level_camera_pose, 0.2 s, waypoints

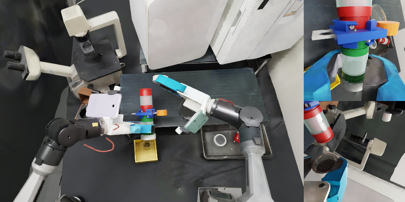R 34 612 337, -83 22 51, -36 -92 -18, 54. L -19 703 203, 69 66 30, 73 -64 -25, 33. Camera 910, 0 92 40, 100 0 0
R508653334417522551464408482054 L495676301569566530573436475033

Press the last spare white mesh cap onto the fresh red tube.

R506654334417522551464408482013 L495676301569566530573436475000
